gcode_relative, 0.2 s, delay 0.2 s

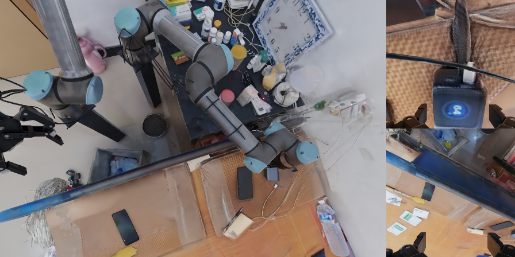R 371 -278 614, 49 -2 -87, 1 100 -1, 87. L 949 261 138, 12 -5 -99, 66 75 5, 88. Camera 623 -97 1041, -12 24 -96, 73 68 8

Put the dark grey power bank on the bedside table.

T1 G91 G1 X17.4 Y-12.8 Z-32.4 A0.5 B2.2 C-0.8 S87.4
T2 G91 G1 X0.0 Y0.0 Z0.0 A0.0 B0.0 C0.0 S47.2
